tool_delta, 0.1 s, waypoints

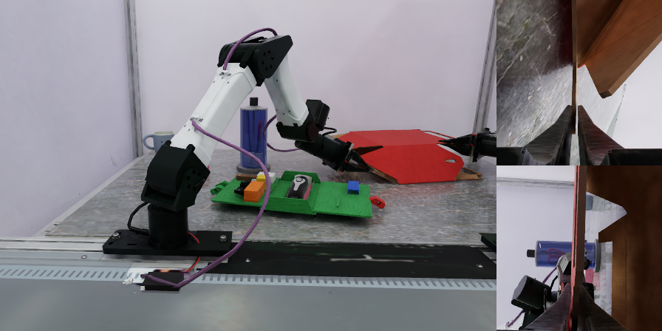R 564 218 1054, -69 0 72, 0 100 0, 2. L 311 266 932, 89 43 16, 43 -90 6, 3. Camera 300, 0 26 96, 100 0 0

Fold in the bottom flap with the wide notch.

R497498500500500500498 L499495504504501499497
